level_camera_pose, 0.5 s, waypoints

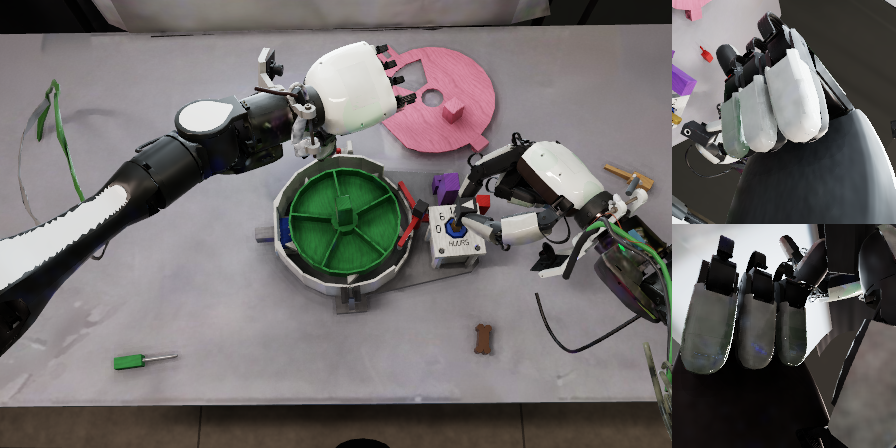R 140 705 269, -98 18 -7, 7 -1 -100, 18, tips 32 91 72, 37 50 76, 25 72 2, 41 69 -11, 56 66 -23. L 9 703 388, 34 93 -11, 87 -27 42, 79, tips 24 -127 76, 29 -24 86, 11 -76 7, 25 -76 -5, 41 -76 -18. Camera 856, -3 94 33, 100 3 0
R535676317402518493507499400018t500500500i500500500m500500500r500500500l500500500 L502676347534593489587473542079t500500500i500500500m500500500r500500500l500500500

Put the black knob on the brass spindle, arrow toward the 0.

R535677317402518493507499400000 L502676347534593489587473542078i500499500
